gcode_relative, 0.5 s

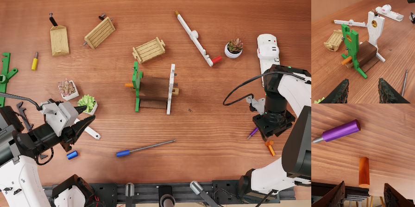R 166 -341 56, -46 -19 -87, 36 -93 1, 39. L 204 198 236, 57 -72 -40, -79 -62 -1, 29. Camera 27 19 880, 30 0 -95, -3 -100 -1

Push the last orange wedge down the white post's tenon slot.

T1 G91 G1 X-6.2 Y-2.2 Z-10.3 A0.0 B0.0 C0.0 S38.7
T2 G91 G1 X0.0 Y0.0 Z0.0 A0.0 B0.0 C0.0 S28.6
